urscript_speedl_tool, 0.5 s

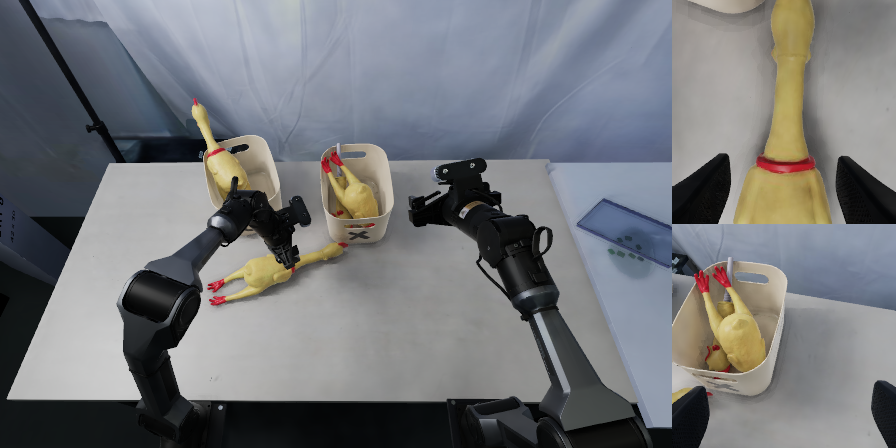R 182 602 449, -20 60 77, 97 0 25, 99. L -131 824 464, 26 96 9, 37 -1 -93, 59. Camera 929, -2 84 54, 100 2 0

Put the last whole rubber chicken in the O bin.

speedl(in_tool([0.000, 0.000, 0.000, 0.00, 0.00, 0.00]), a=5) # right
rq_move(0) # right
speedl(in_tool([0.000, 0.001, 0.082, -0.01, 0.00, 0.01]), a=5) # left
rq_move(101) # left
